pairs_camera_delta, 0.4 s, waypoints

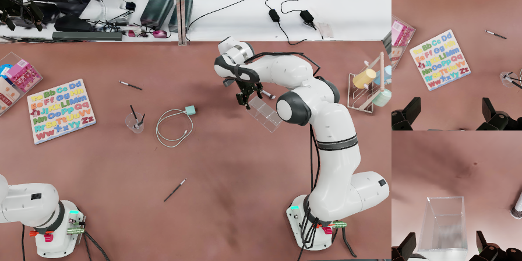R 298 -133 1351, 47 77 43, 73 -62 30, 89. L -571 -342 914, -2 45 90, 100 3 0, 89. Camera 1220, 1 -43 -90

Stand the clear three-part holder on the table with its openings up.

R: position x=+0 y=+1 z=+2 rotation rx=-0.3 ry=+0.3 rz=+0.0
